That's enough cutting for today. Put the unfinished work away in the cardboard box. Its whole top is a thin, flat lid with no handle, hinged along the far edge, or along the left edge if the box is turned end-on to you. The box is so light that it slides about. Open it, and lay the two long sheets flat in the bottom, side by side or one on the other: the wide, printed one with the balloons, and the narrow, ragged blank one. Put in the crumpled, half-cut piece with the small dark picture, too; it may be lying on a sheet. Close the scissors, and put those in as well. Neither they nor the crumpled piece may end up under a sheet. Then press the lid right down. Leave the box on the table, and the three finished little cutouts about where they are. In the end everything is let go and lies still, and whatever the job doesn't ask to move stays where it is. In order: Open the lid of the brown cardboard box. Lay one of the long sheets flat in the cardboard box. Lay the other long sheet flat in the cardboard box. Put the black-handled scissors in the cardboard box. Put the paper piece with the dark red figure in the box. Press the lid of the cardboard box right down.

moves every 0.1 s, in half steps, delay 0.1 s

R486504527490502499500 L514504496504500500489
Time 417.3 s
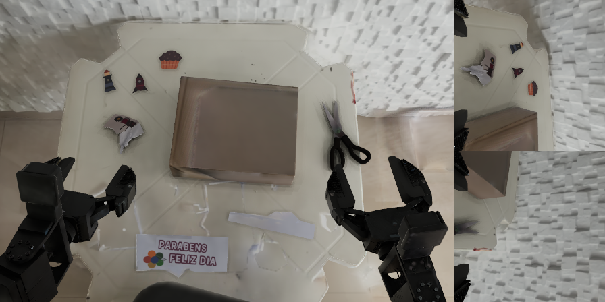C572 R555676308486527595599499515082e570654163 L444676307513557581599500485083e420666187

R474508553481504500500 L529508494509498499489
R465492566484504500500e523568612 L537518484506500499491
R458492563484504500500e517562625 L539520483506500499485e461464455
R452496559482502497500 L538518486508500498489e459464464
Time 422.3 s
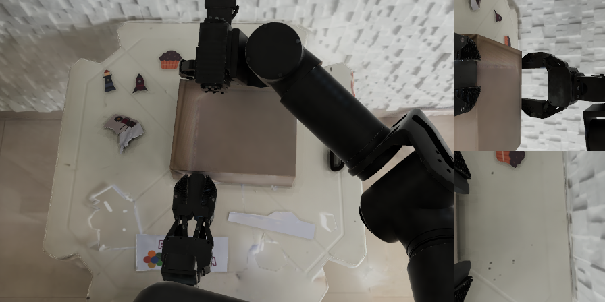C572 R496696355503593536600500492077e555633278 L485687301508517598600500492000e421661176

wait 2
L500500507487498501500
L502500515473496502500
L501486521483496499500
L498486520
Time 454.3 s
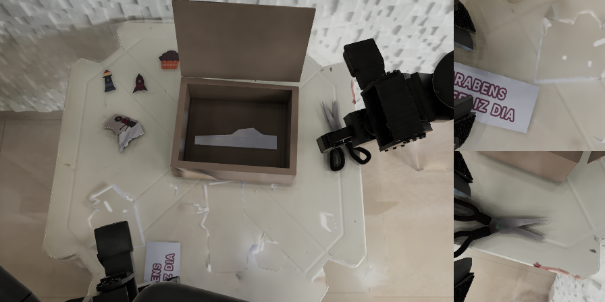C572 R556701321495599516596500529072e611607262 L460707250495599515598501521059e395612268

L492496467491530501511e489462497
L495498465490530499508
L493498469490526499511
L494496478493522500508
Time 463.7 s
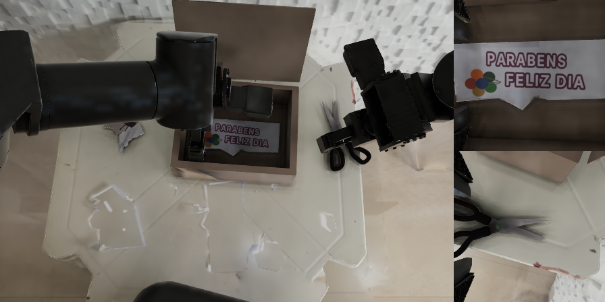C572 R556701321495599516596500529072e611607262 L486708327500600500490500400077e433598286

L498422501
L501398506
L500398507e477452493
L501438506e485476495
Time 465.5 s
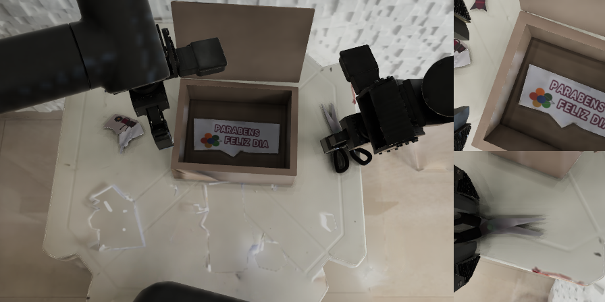C572 R556706322495598517596500529031e609609263 L465688327499600501532501405077e416594282

R501502497500500500474 L440530494498462497505e466522486
R502502496500500500475 L440532497499462498500e470514485
R502502496500500500475 L439532499500460500500
L440536497497460499500
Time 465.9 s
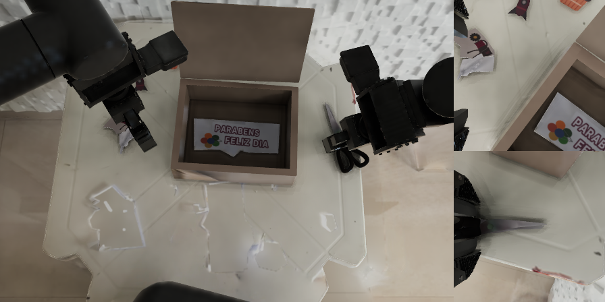C572 R556706322495598517596500528026e610609263 L452694327500600501557501418082e409600279

R499490498 L448546492496460498500
R501480497 L456548496499462498500
R499480503 L476534496499476498500e490498495
R500468507 L493514497499492498500e498478501
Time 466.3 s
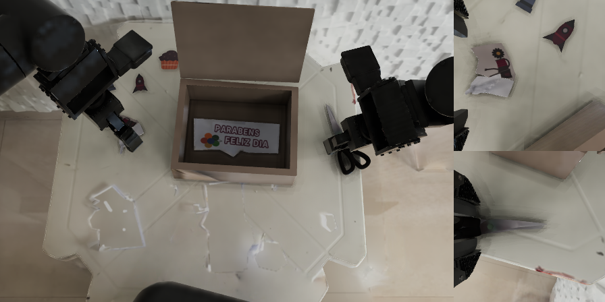C572 R556705321495599516596500528026e610608262 L442702326500600500576500435082e404606276

R498458504 L495500503
R498456508
R499464505
R500470504 Le505480504
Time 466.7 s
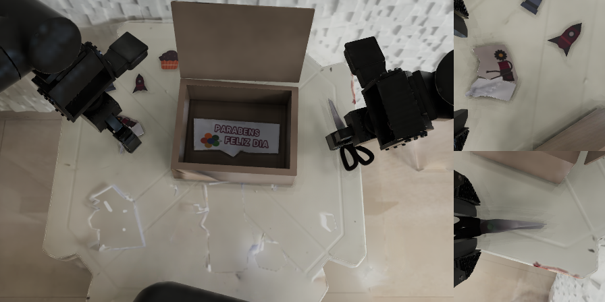C572 R556699321495599516596500528026e611606262 L441703326500600500577500436082e404604276

R499476505 Le506476506
R499478505
R498480504
R498480504
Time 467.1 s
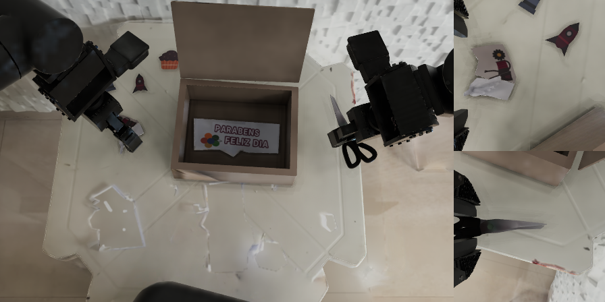C572 R556695322495599516596500528026e611604262 L441703326500600501577500436082e404601276

R498480504
R500482504 Le505478504
R500488504 Le505480504
R499494503 L497498502
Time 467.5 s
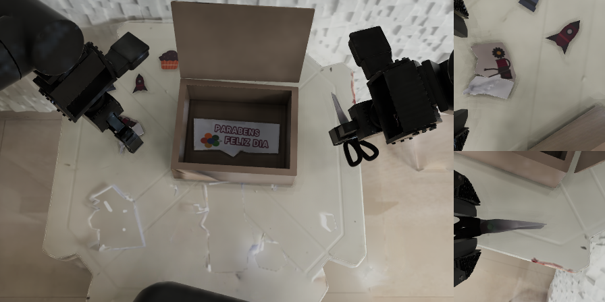C572 R556693322495599516596500528026e611603262 L442703326500600500577500436082e404600277

R498494504
R498494504
R499496503
hold
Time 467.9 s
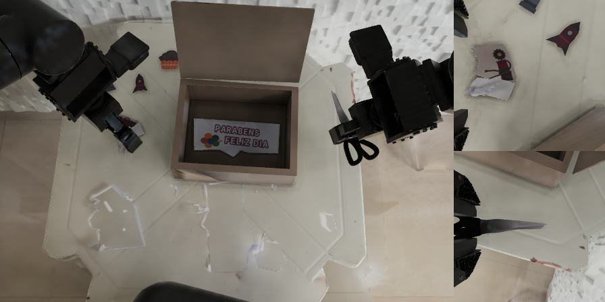C572 R556692322495598517596500528026e611603262 L441703326500600500577500436082e405599277

hold
hold
hold
hold
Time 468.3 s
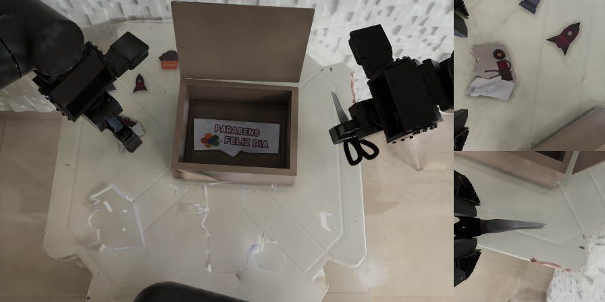C572 R556692322495598517596500528026e611603262 L441703326500600500577500436082e405599277

R480484502500484500504 L502518503
R461468505500468500500 L504536507500498500500
R444466512502460499500 L501536502
R444474512502462499500 L498526497
R441484510500462500500 L498514497498500501494
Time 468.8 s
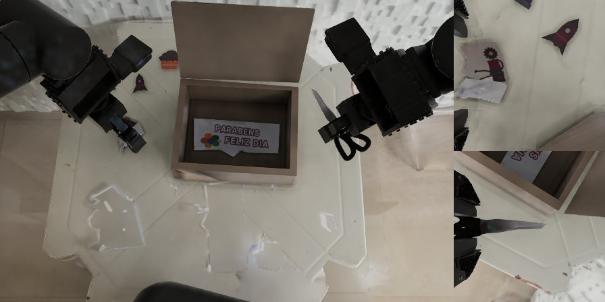C572 R548687323492598516587499549026e606601267 L442708327500600501578500437082e406601278

R441488510502462499500 L498510497498500501494
R438492509502462499500 L499506498500500500488
R435494509500462500500 L496504498500500500488
R437498508500462500500 L496504498500500500488
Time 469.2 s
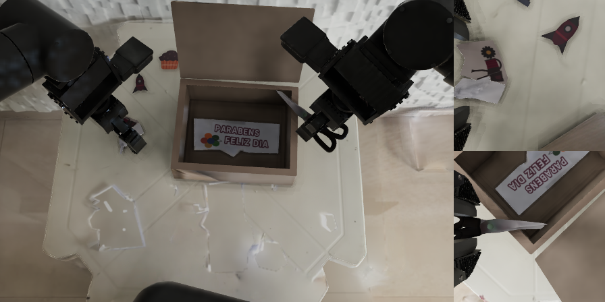C572 R536685325488598514570498572026e597600274 L442709327500600500578500437074e407602278

R436500506500462500500e453478526 L496504498500500500488
R434502503500462500500e453468523 L498492497500500500488e501486502
R439502507502460499500 L499478498498500501488e500478500
R447508504501464497500 L497450502498500501488
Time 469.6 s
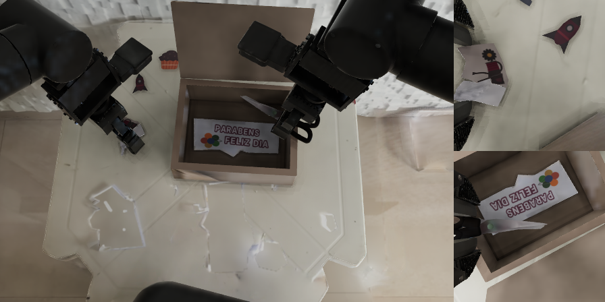C572 R523685327485598511547498588026e587597280 L442708327500600500578500437065e406601278

R449510500499466498500 L500430504500500500494
R461510500499474498500 L501436506502500499494
R466514502502476499500 L500438504503500501494
R463520504502472499500 L498430501503500501504
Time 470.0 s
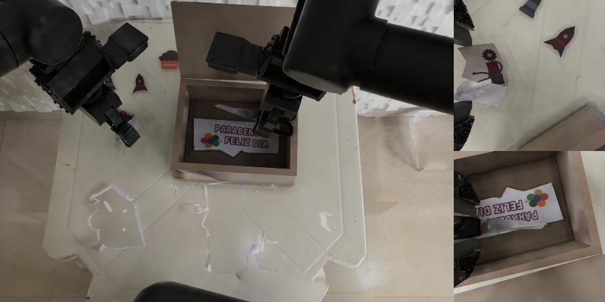C572 R513686328483598508527497596026e580594283 L442697327500600499578499437064e406595277

R467520499499476498500 L501438506
R483542499499486498500 L500466507e503466498
R498564504 L498490501e507474500
R502578496497498499500 L496498500
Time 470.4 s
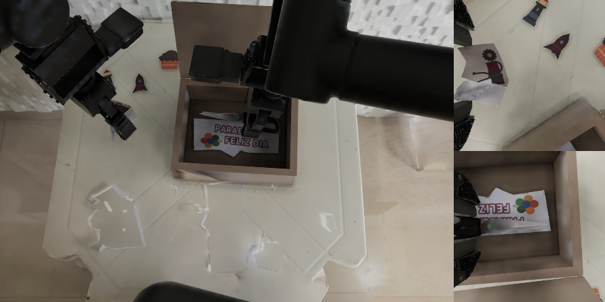C572 R508692329483598507513496599026e576594284 L442688327500600500578500437064e405589276

R502556496
R502534496
R500516500500500500514 L501498502
R500510500500500500514 Le508480502
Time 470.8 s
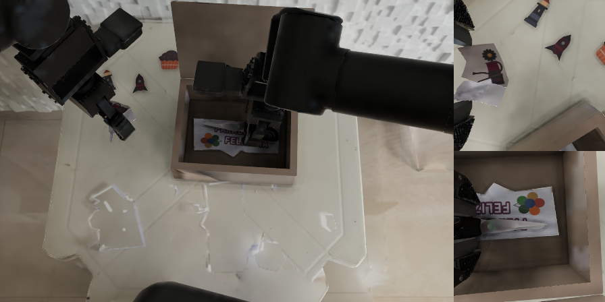C572 R508701329483598505512497599027e575600284 L442688327500600500578500437064e405587276

R500502500500500500511 Le510478501
R500498500500500500505 L497498502
R500468500
R500444500
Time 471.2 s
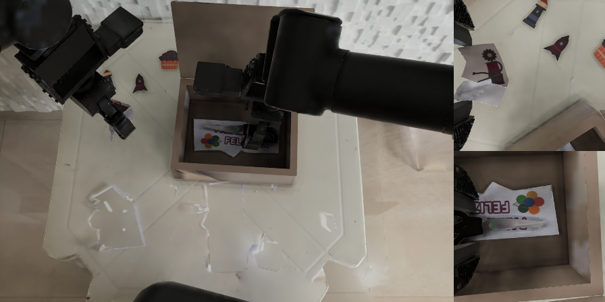C572 R508701328483598505512497599039e575599284 L442688327500600501578501437064e406585276

R498438504
R498466501
R500474500
R502472496 Le507484500
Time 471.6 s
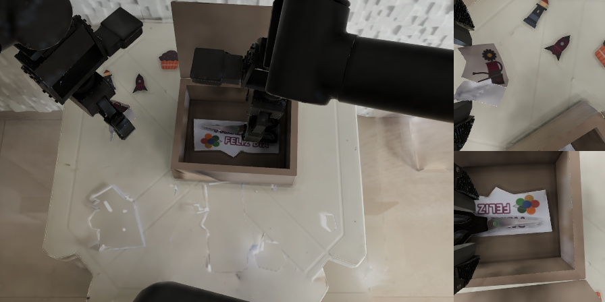C572 R508691329483598506512497599039e576594284 L442688327500600500578500437064e406585277

R500470500e506494499 Le507484500
R500476500e503498498
R498484497
R499486498
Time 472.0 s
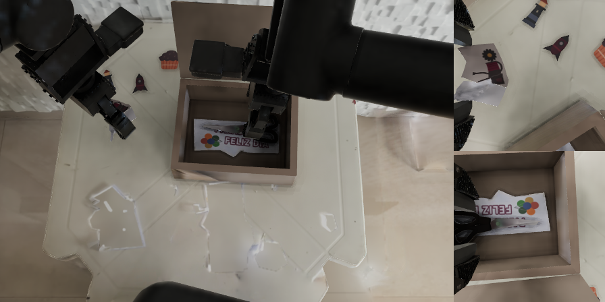C572 R508686329483598506512496599039e577592284 L442688327500600501577500437064e407583277

R499486498
R500486500
R500486500
R502490499
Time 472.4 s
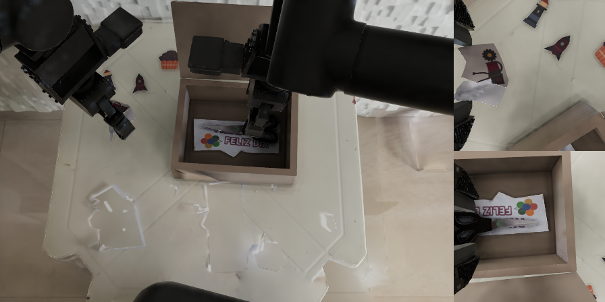C572 R508683329483598506512497599039e577591283 L442688327500600500578500437064e407583277

R501496497
Le505490501
Le505490501
hold
